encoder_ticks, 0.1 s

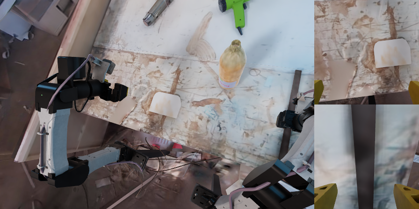R joints -19 127 104 -65 0 -26, 416 -372 46, 5 -1 -100, 13 -99 1, 59. L joints 12 78 97 -83 7 11, 278 270 295, 45 -2 -89, 0 -100 2, 94. Camera 206 -146 833, 11 38 -92, 40 -86 -31
1829,3492,3236,1311,2048,1750,59,2189,2930,3148,1102,2131,2169,94

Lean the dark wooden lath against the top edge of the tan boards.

1828,3498,3197,1335,2048,1751,58,2189,2930,3148,1102,2131,2169,94
